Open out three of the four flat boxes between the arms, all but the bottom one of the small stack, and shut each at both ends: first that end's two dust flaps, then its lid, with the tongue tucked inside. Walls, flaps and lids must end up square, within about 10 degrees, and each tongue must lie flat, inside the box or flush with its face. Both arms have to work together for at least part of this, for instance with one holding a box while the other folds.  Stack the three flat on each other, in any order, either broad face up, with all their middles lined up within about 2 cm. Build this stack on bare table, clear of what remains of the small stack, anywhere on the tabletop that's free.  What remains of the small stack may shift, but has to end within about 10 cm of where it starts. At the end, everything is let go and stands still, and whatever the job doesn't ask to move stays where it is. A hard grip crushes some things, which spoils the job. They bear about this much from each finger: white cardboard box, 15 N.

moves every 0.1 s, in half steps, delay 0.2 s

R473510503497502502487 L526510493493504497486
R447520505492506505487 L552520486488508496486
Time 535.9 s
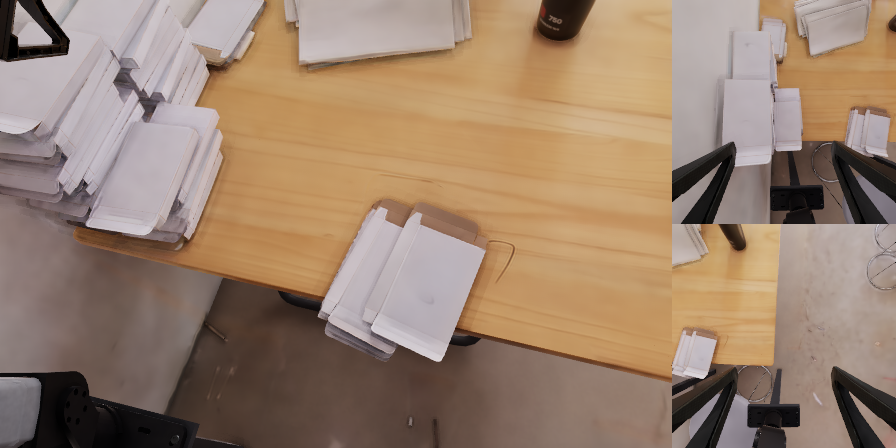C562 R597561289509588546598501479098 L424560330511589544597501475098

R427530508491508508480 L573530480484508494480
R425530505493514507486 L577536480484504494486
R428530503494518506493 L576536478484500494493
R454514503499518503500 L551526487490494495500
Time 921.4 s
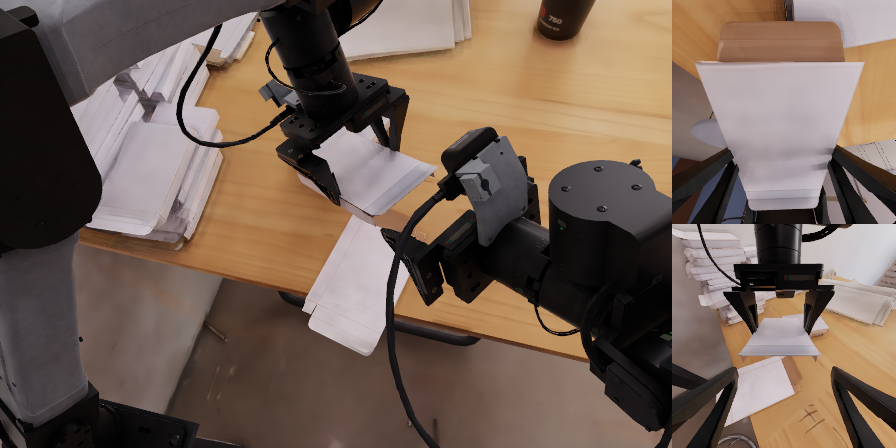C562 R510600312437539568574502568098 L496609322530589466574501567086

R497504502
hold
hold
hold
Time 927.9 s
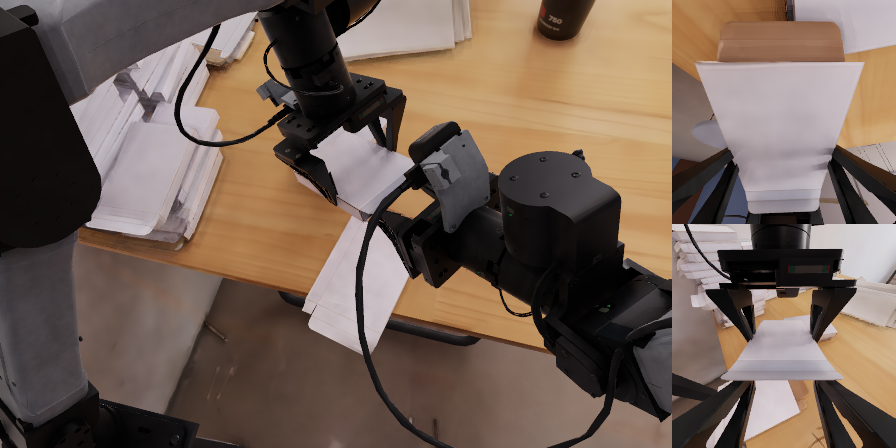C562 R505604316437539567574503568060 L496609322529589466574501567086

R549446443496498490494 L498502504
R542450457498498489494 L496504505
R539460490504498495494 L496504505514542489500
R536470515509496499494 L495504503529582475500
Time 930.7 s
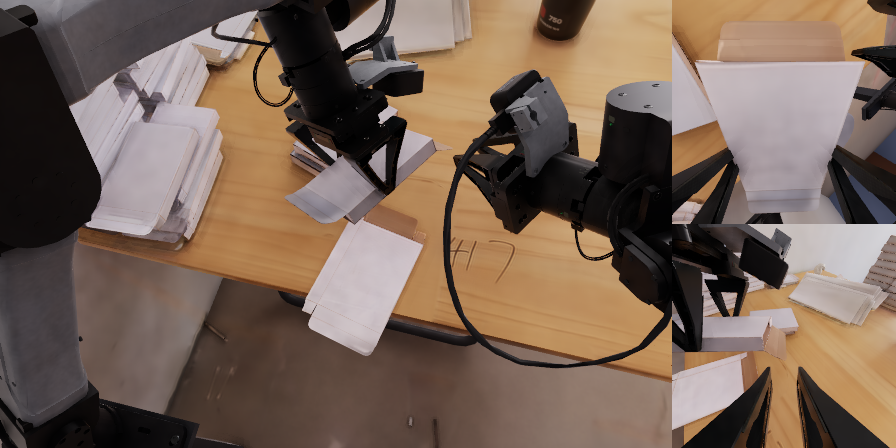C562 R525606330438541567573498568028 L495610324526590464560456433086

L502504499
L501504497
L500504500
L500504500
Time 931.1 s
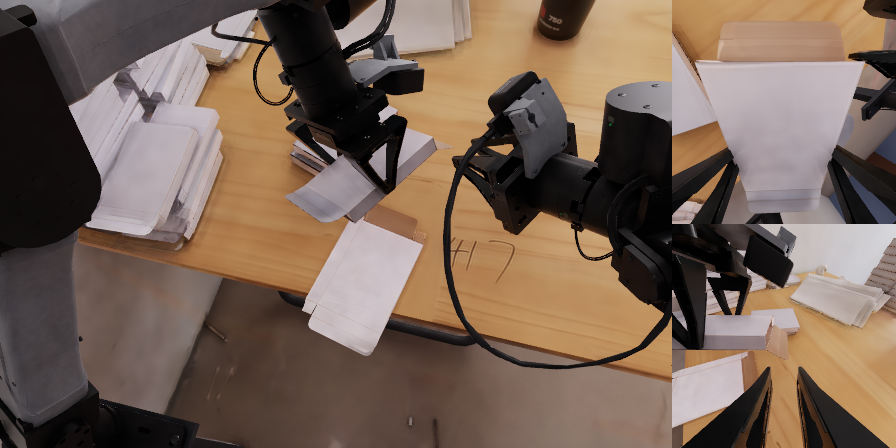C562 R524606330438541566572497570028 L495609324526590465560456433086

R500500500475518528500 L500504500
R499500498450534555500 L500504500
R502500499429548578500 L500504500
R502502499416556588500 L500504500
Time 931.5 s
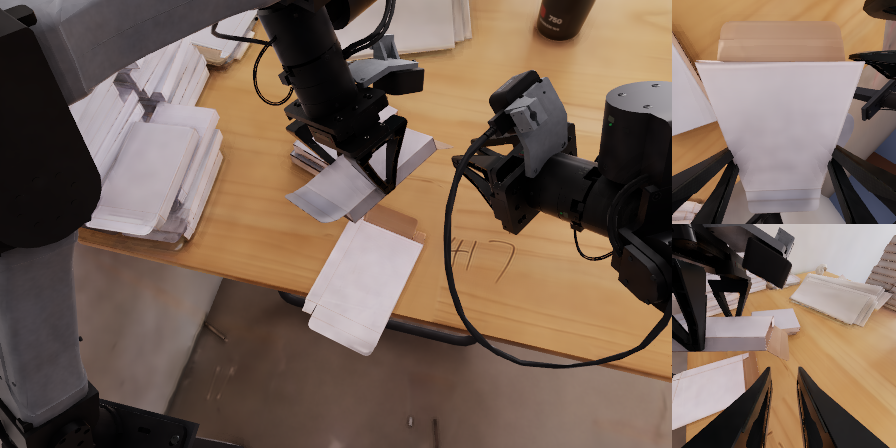C562 R524606330437541566574504567028 L495609324526590465560456433086

R502502499412558593500
R503502501410560597500
R504502500408562598500
R502502499407562599500
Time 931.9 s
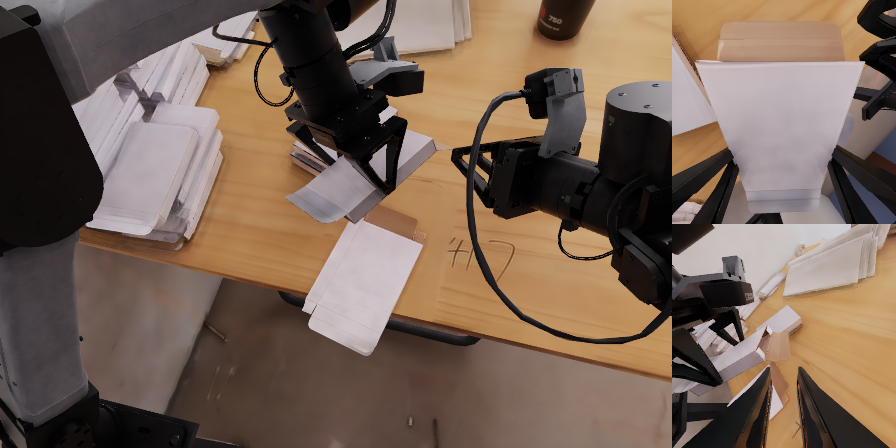C562 R524606330438540567575554537028 L495610324525590464560456433086

R502502499407562599500
R503502501407562599500
R504502500408562598500
R503502501408562598500
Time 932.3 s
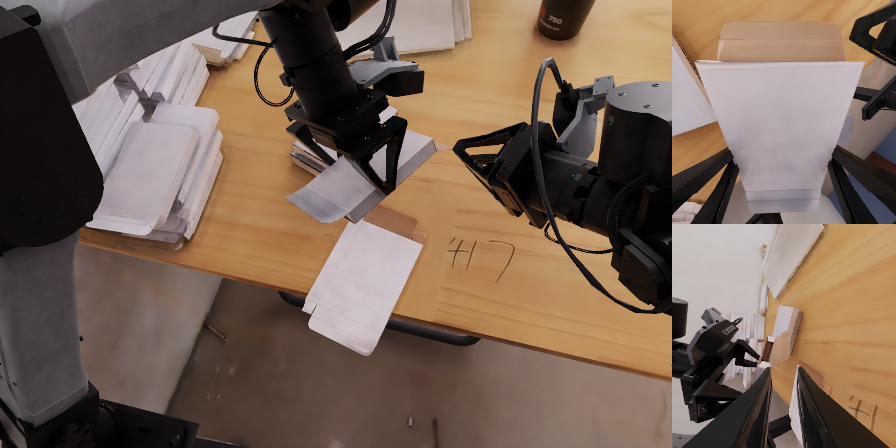C562 R525607330439540568538590481028 L495610324525590464560456433086

R501504502436546574500
R500506504462530548500
R495514510478518526500
R492524510484510512500
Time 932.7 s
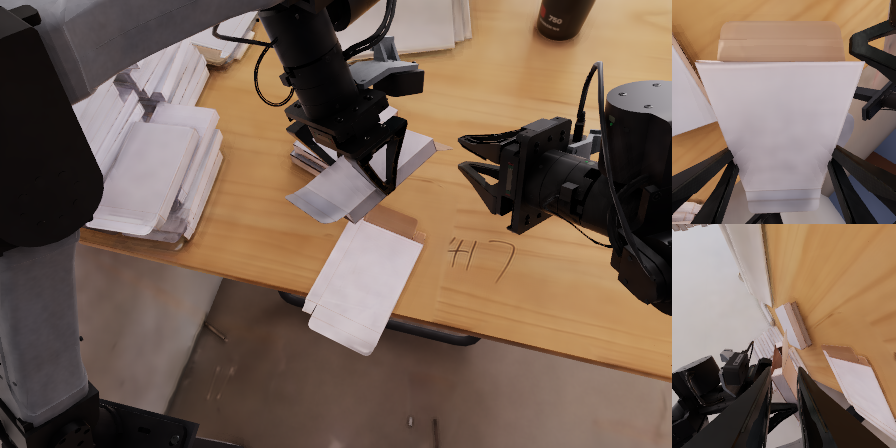C562 R524606330440539569497586449028 L495610324525590464560456433086

R491520508490508506500
R489508512495506503500
R488500515
R489504516
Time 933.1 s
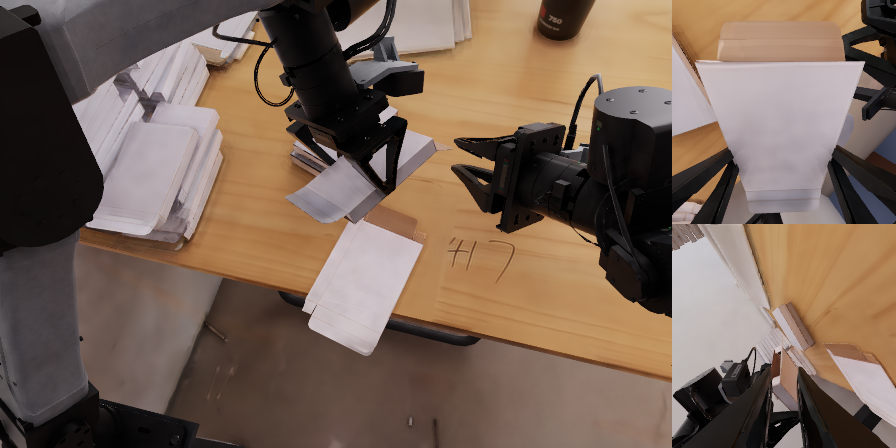C562 R523609331439540569489582443028 L495610324525590464560456433086

R491506513
R494508513
R492506514
R494504513
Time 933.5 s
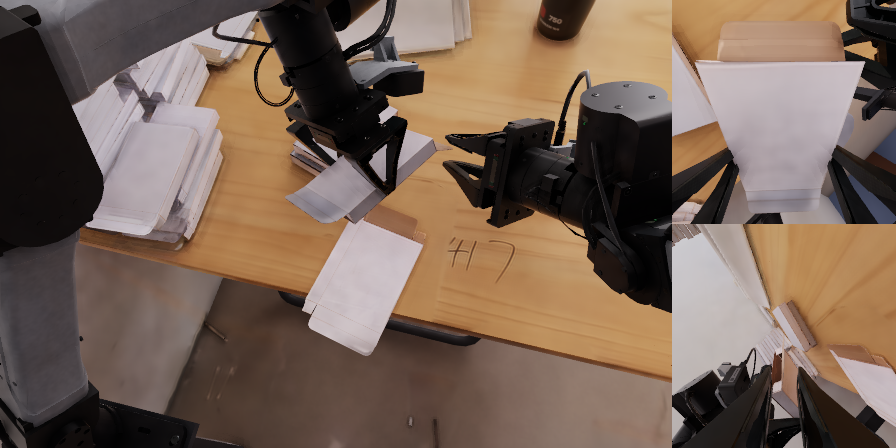C562 R521610333439540568489581443028 L495610324525590464560456433086

R495504508
R499502506
R500500504
R500500504
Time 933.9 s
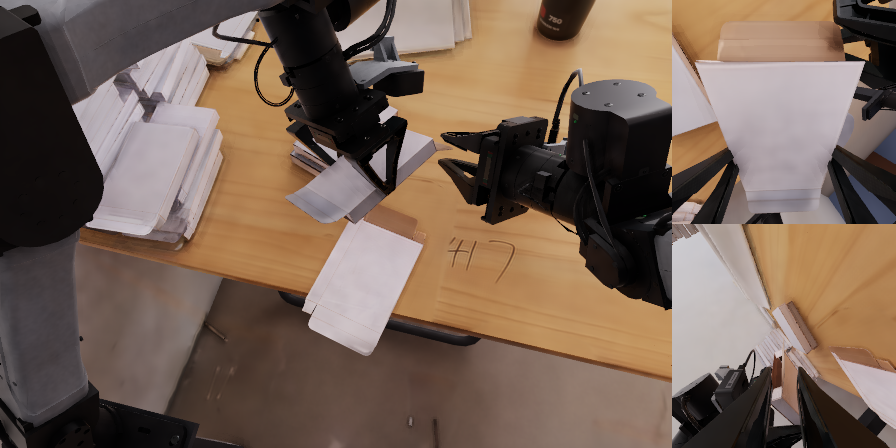C562 R520610334439540568489581443028 L495610324525590464560456433086

R500500504
hold
hold
hold
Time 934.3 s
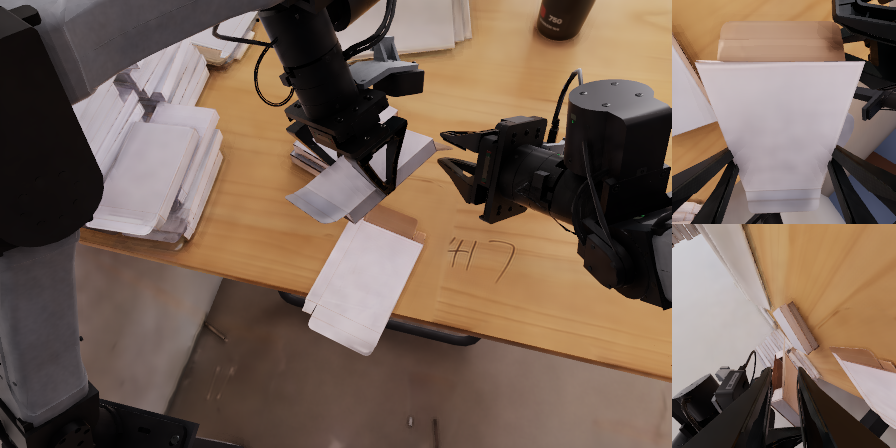C562 R520610335440540569488581443028 L495610324525590464560456433086

hold
hold
hold
R494498499500500500486
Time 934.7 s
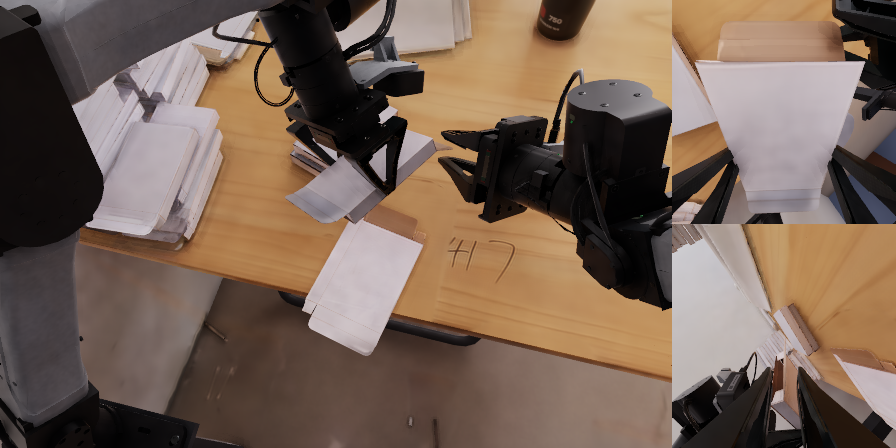C562 R520610335441540570487581443028 L495610324525590464560456433086

R491498496500500500486
R492498498500500500487
R497500499500500500493
R501498502509496492500
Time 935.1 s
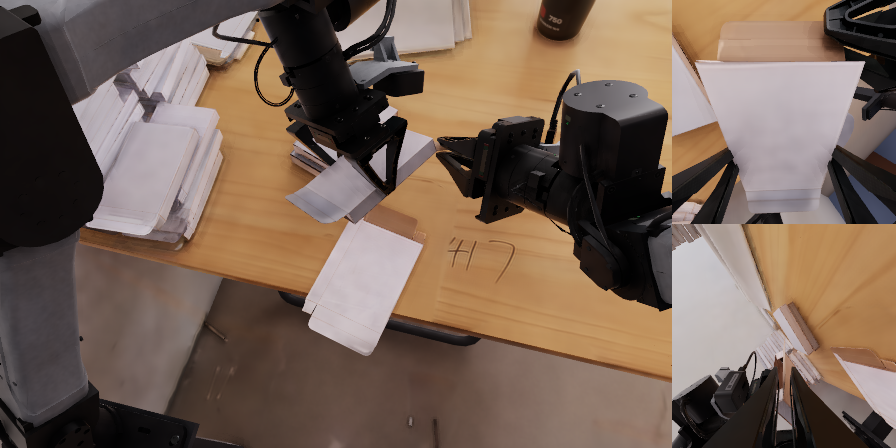C562 R519610334440540570487581443010 L495610324525590464560456433086

R500500500515490483500
R500500500526482470500
R502500499535478459500
R502500499541474453500
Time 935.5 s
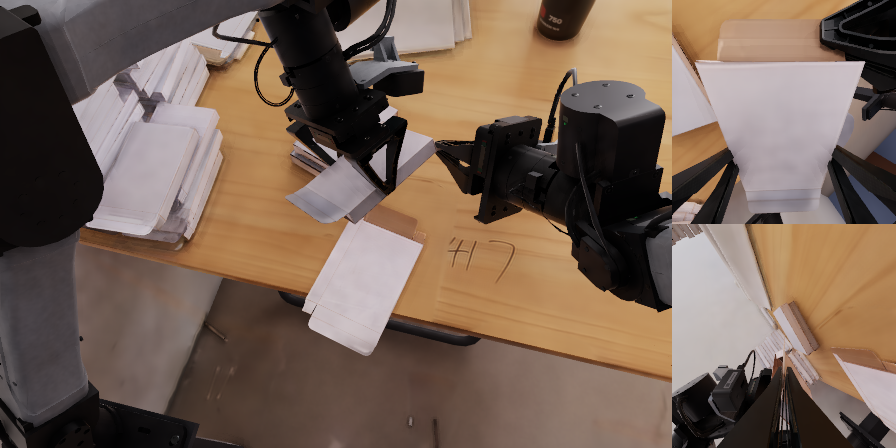C562 R519610335440540570493584446006 L495610324525590464560456433086

R502502499544472451500
R501502497543470449500
R501504497545470448500
R501506494544470446500
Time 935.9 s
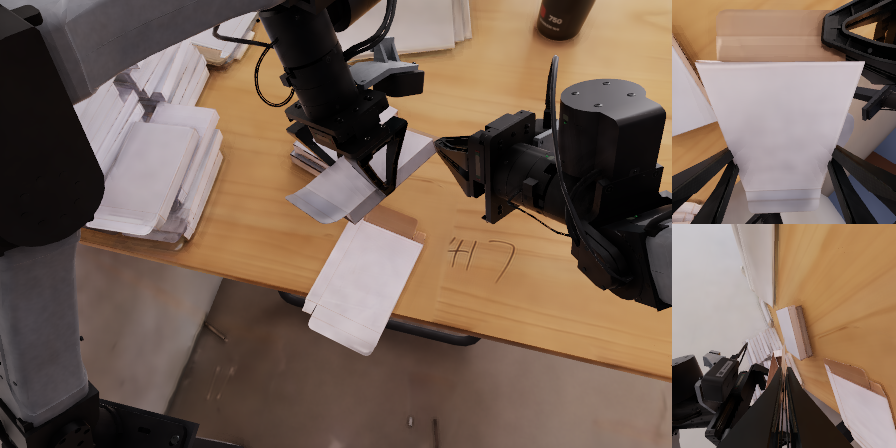C562 R519609335440538570517592464006 L495610324525590464560456433086

R501508494544470446500
R503510493531476459500
R502512492519484474500
R504514491509490485500
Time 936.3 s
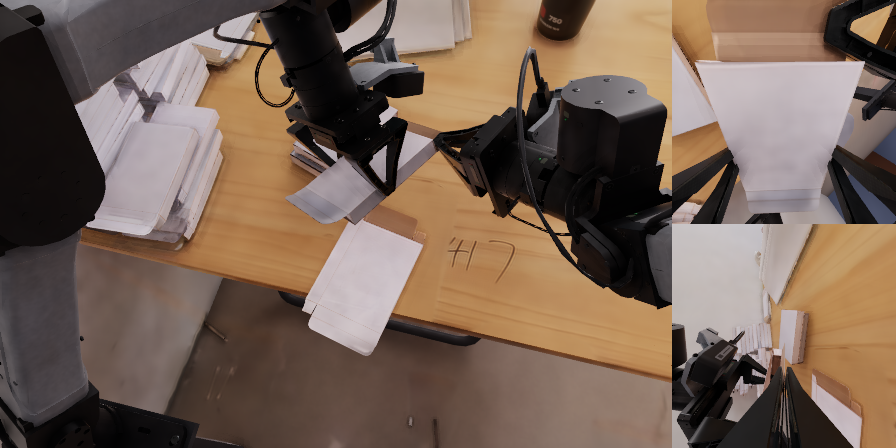C562 R519608336440537571538591485006 L495610324525590464560456433086

R504516491502494489500
R504516491500496493500
R504516491500496493500
R504516491498498494500
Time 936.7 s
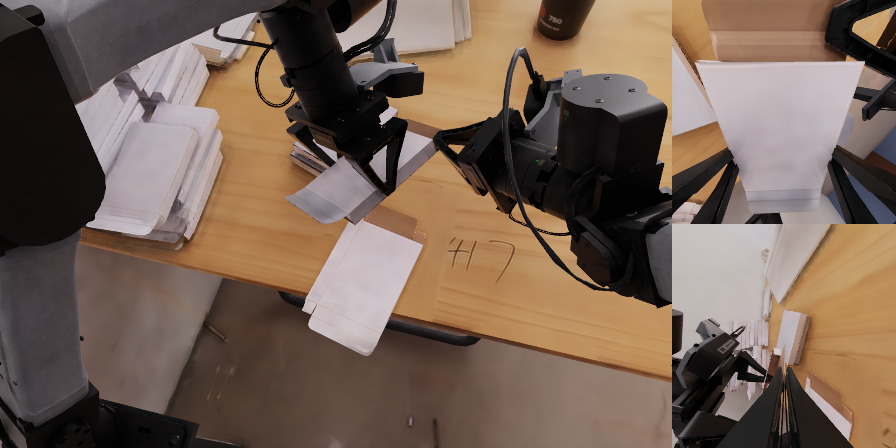C562 R519608336439537571545589492006 L495610324525590464560456433086

R504516491
R504516491
R504514491
R504514491
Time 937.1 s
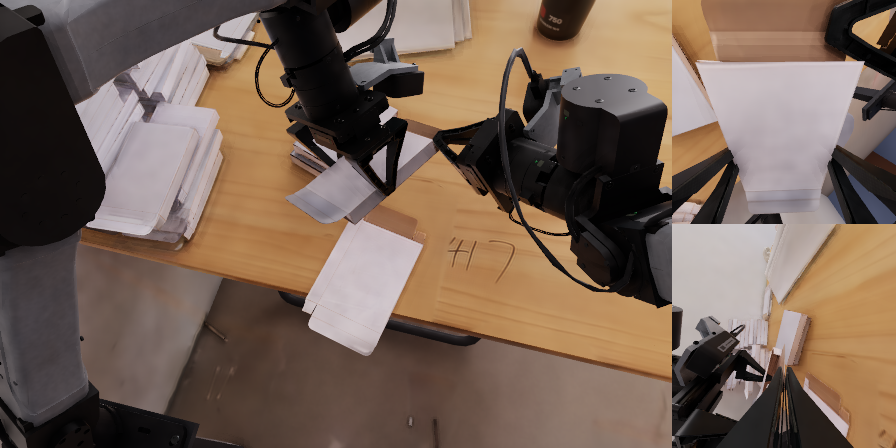C562 R519608336439537570547588495006 L495610324525590464560456433086

R504514491
R503512493
R502508496
R502504499
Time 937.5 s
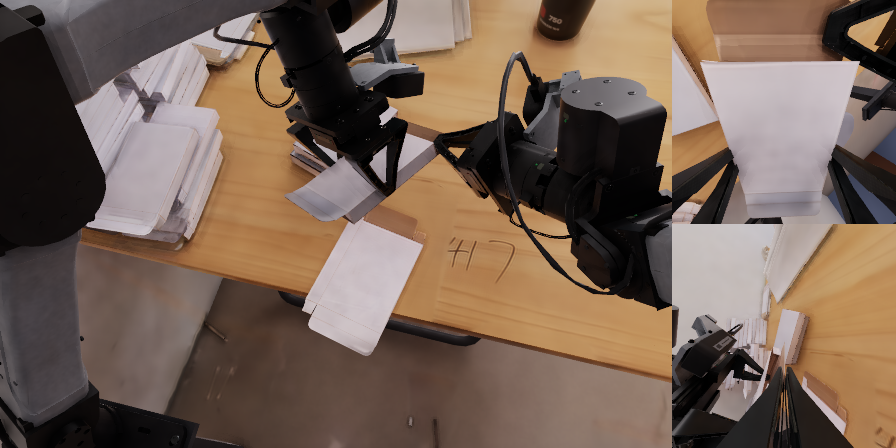C562 R519609336439538570547588494006 L495610324525590464560456433086

hold
R500494504
R500492504
R500492504
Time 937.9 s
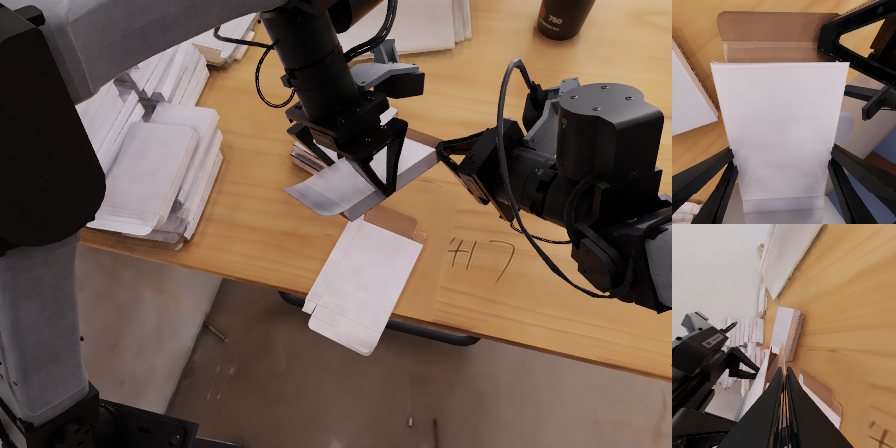C562 R519610335440540569548587492006 L495610324525590464560456433086

R500492504
R500492504
R499494503
R499494503
R502496503495506510507
R505498504490512521507
R508500505479518530500
R509508504471520537500
R508512502466522540500
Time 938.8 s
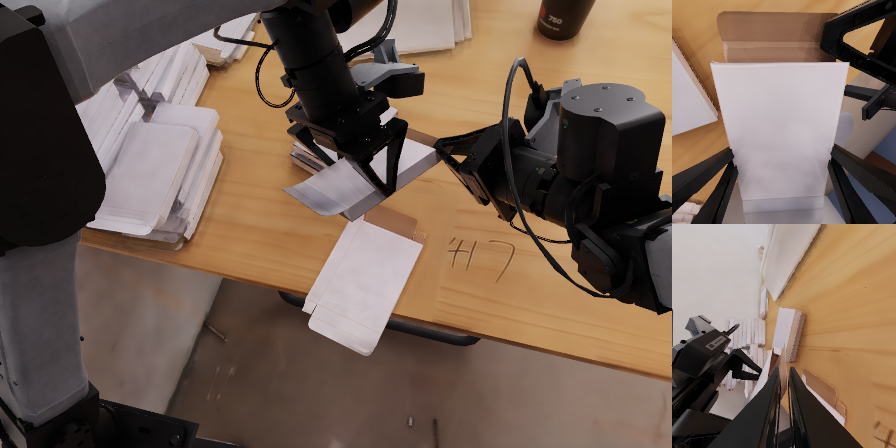C562 R519610335440538570542590488012 L495610324525590464560456433086

R509518499465522541500
R508518497463522542500
R507516496464522544500
R504516495464522544500
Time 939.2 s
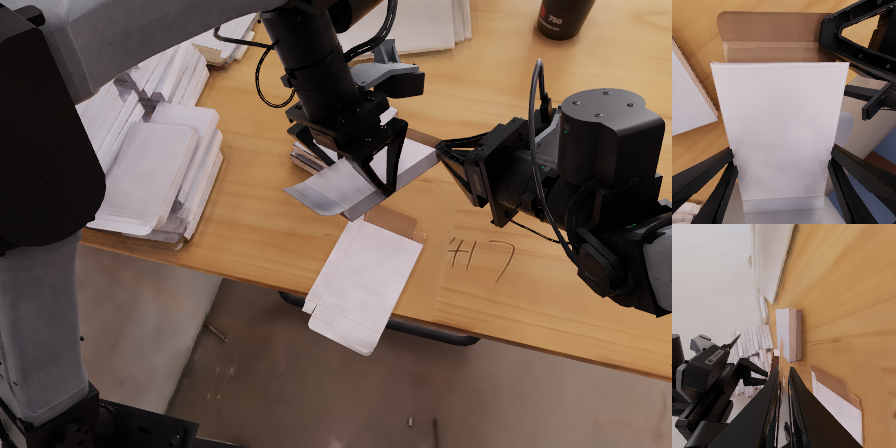C562 R520612334440539570524592470012 L495610324525590464560456433086

R503518493463522542500
R502516492465522541500
R500514493466522540500
R498510494468520539500
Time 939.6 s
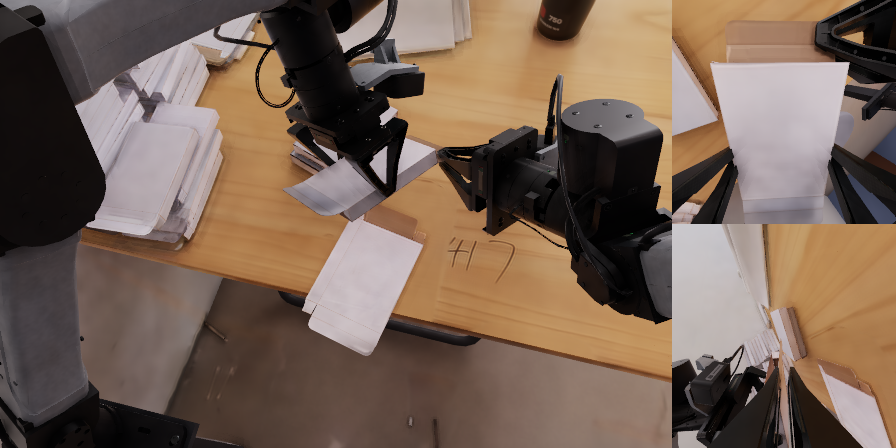C562 R520614334441539571505589455012 L495610324525590464560456433086

R498510494469518536500
R501508497478514526500
R499506498487508517500
R500504500494504509500
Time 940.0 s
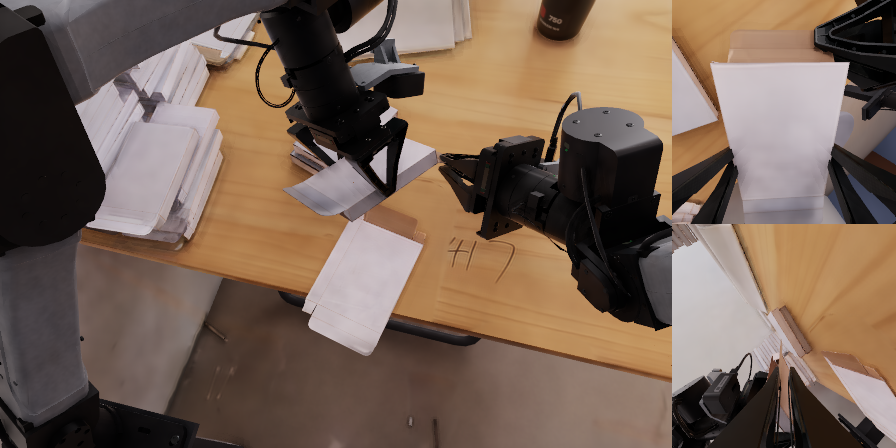C562 R520615332441539571485581443012 L495610324525590464560456433086

R500504500494502506500
hold
hold
hold
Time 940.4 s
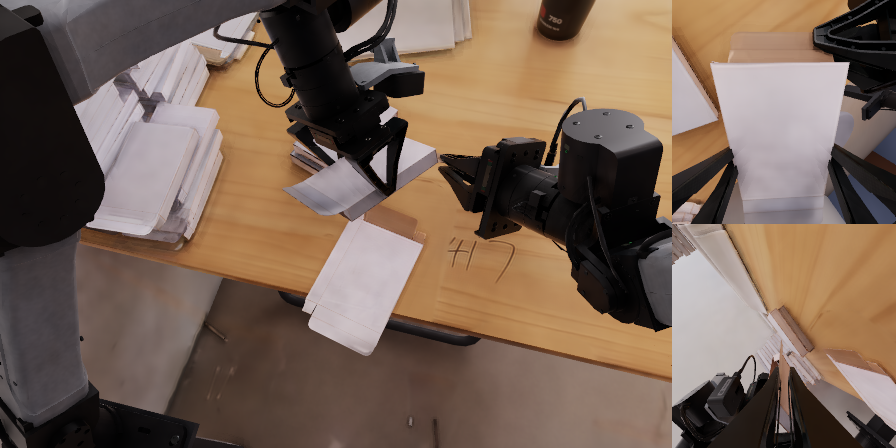C562 R520615332441539571480578441012 L495610324525590464560456433086

hold
hold
hold
hold
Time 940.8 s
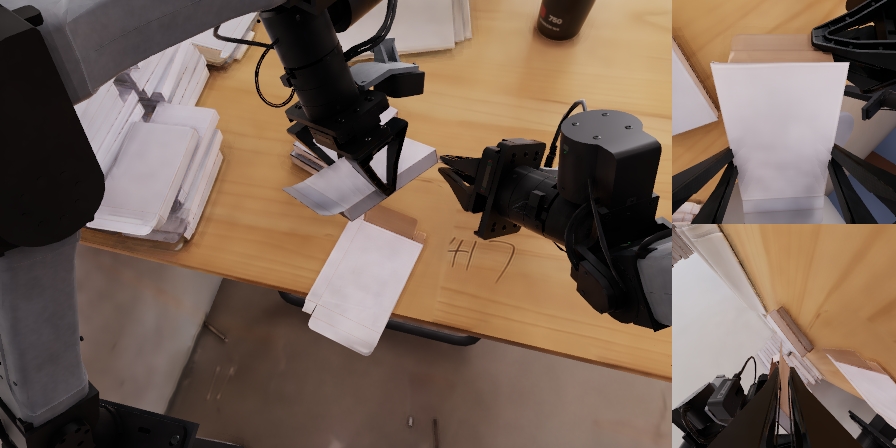C562 R520616332441539571479577440012 L495610324525590464560456433086

hold
R501498502
R500496504502500499496
R500494504
R500492504507496493500
R500490507515492486500
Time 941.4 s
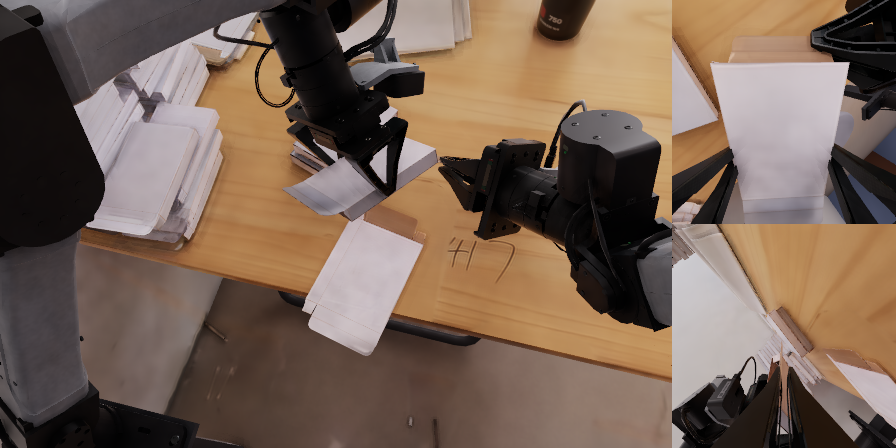C562 R520616332441539571479577440007 L495610324525590464560456433086

R501488509521486477500
R501488509528484470500
R500484512534480467500
R501480513535480466500
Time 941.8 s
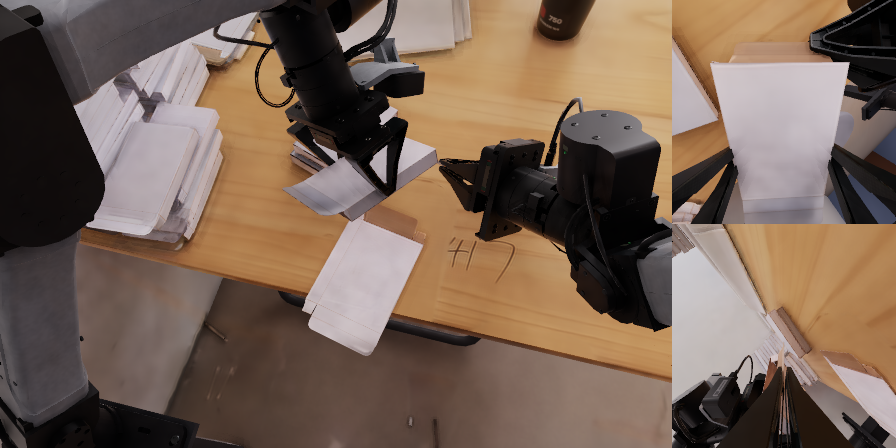C562 R520616332441540570486580442006 L495610324525590464560456433086

R501478513536480463500
R502476515536478463500
R501474516538478462500
R501472516539478464500
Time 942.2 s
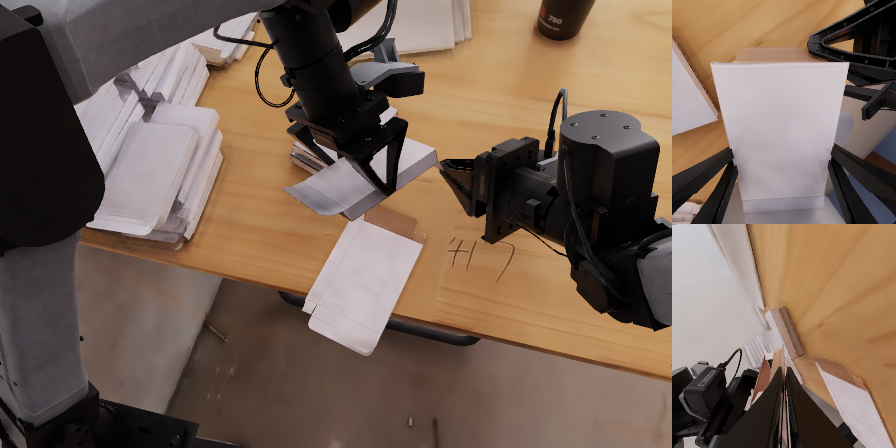C562 R520616332441540570504588453006 L495610324525590464560456433086

R502472515539480464500
R502472515539480464500
R502472515539480464500
R502472515538480462500
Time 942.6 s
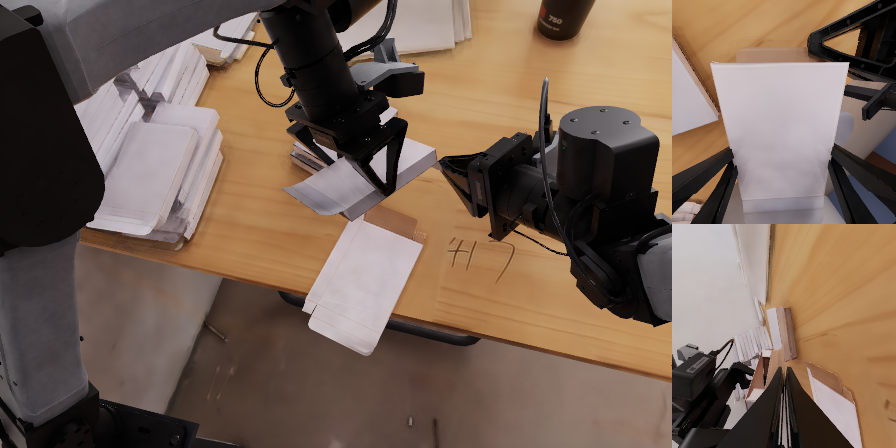C562 R520616333440540570523592467006 L495610324525590464560456433086

R502472515538480462500
R501470513538480462500
R503470512539480464500
R502470511540480463500
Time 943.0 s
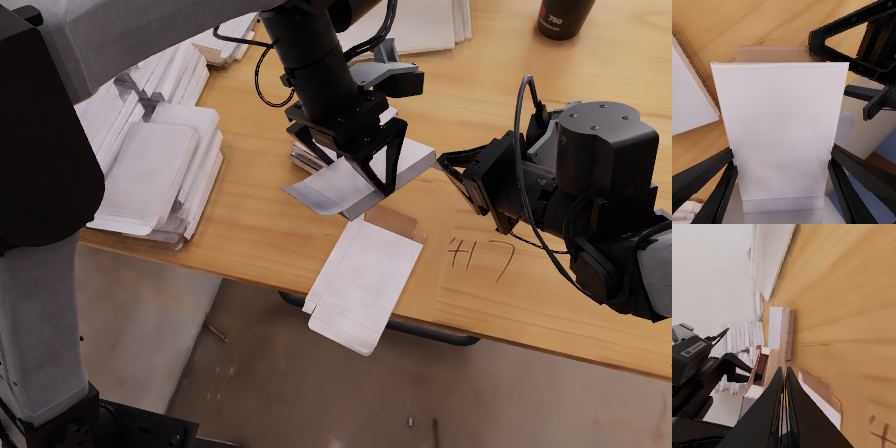C562 R520615334440540569542589486006 L494610324525590464560457433086

R500468512540480463500
R500466512540480463500
R500464512540480463500
R499462513540480463500
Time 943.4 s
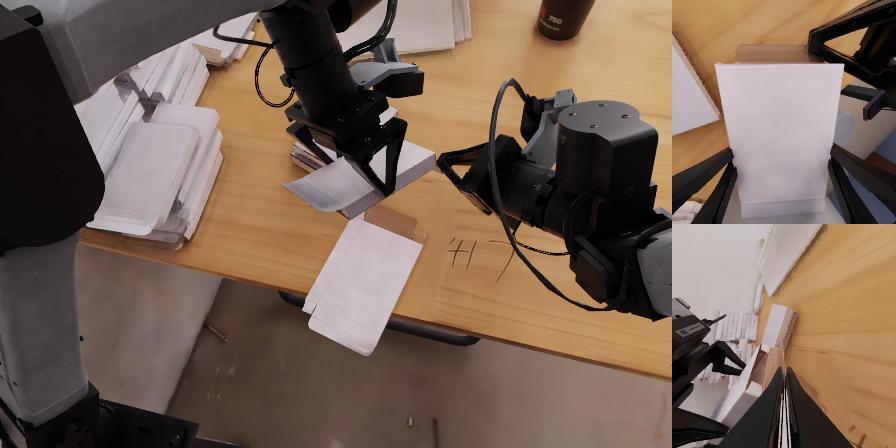C562 R520615334439540569556583501006 L495610324525590464560457433086

R499460513540480463500
R499460513540480463500
R498460511542480462500
R498460511542480462500
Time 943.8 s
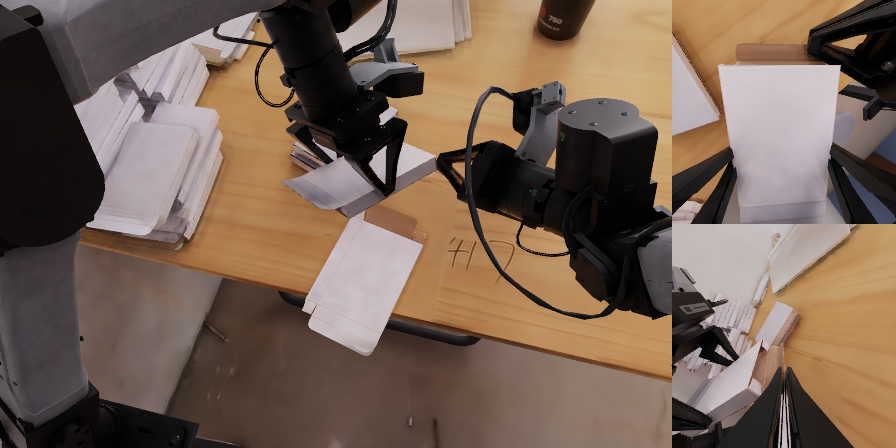C562 R520614334439540568567572518006 L495610324525590464560457433086

R498462511539480464500
R498462511538482466500
R500464512532488475500
R500466512523494483500
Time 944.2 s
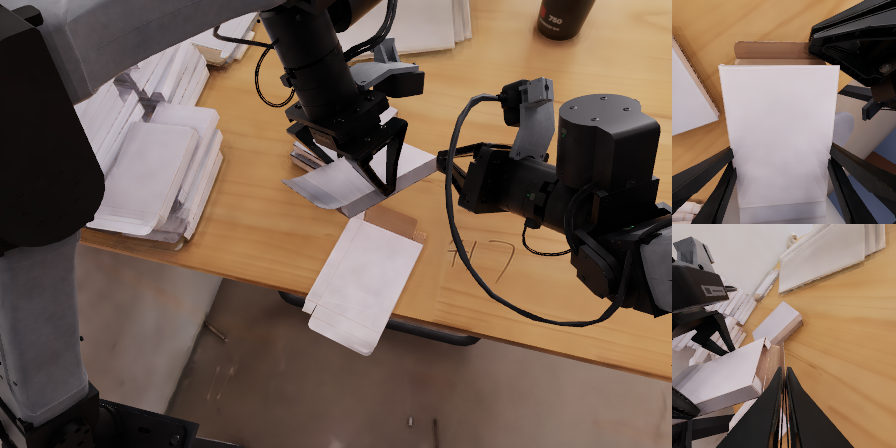C562 R520613334438540568575556535006 L495610324525590464560456433086

R503468512517498489500
R503468512515500493500
R503468512511500495500
R503468512511502495500
